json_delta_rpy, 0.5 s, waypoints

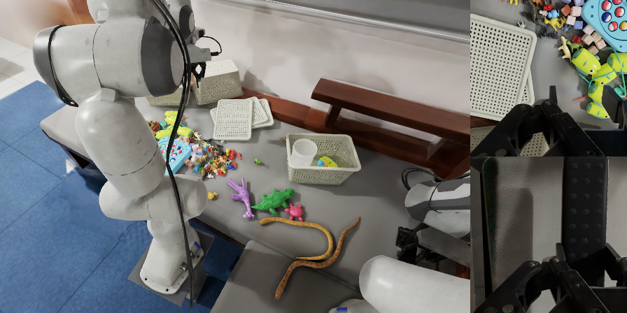R 230 -396 67, -26 3 -97, 14 99 0, 43. L 493 493 289, -1 -1 -100, -57 82 0, 51. Camera -200 5 859, 58 25 -77, 39 -92 0

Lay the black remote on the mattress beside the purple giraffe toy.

{"right": {"position": {"x": -6.4, "y": 3.4, "z": 5.8}, "rotation": {"roll": 0.0, "pitch": -1.4, "yaw": 0.5}, "grip": 0.03}, "left": {"position": {"x": -0.1, "y": -0.1, "z": 0.0}}}
